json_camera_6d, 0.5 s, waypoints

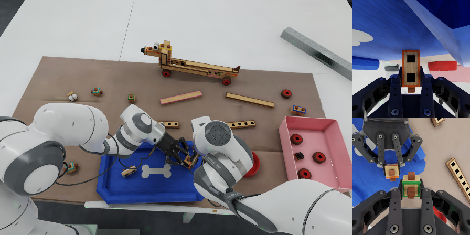R 89 132 913, -7 27 96, 52 -81 26, 32. L 52 191 970, 74 64 21, 51 -74 44, 32. Camera 975, 2 -51 -86
{"right": {"position": [0.089, 0.132, 0.913], "rotation": [-0.852, -0.517, 0.083, 0.519, -0.813, 0.262], "gripper": 0.032}, "left": {"position": [0.052, 0.191, 0.970], "rotation": [-0.434, 0.221, 0.874, 0.513, -0.737, 0.441], "gripper": 0.032}}

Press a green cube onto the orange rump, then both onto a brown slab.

{"right": {"position": [0.059, 0.164, 0.895], "rotation": [-0.844, -0.537, -0.006, 0.526, -0.830, 0.187], "gripper": 0.000}, "left": {"position": [0.051, 0.194, 0.970], "rotation": [-0.441, 0.219, 0.870, 0.517, -0.731, 0.446], "gripper": 0.000}}
